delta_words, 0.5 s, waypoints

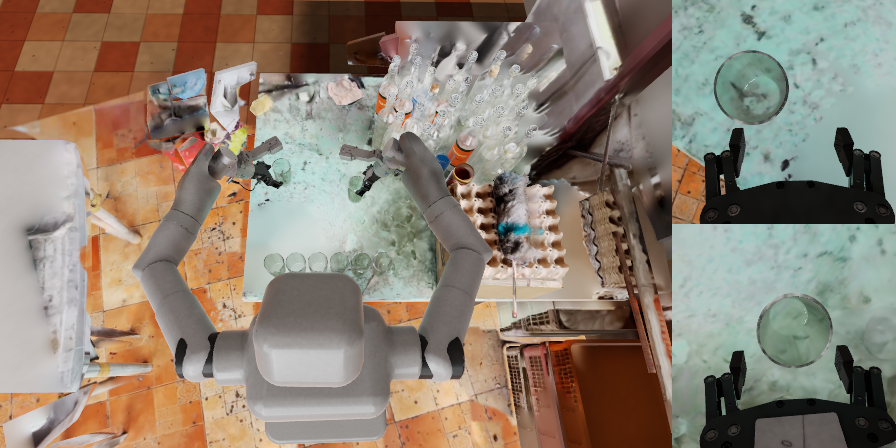R 108 1137 574, -33 94 12, 34 -1 94, 68. L -191 1139 599, 44 84 32, 58 0 -81, 69. Camera 1282, 2 94 35, 100 -2 0

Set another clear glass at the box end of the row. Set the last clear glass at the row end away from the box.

R left 2 down 4 away 8 tipaway 0 open 1 L down 8 away 39 ccw 4 open 1
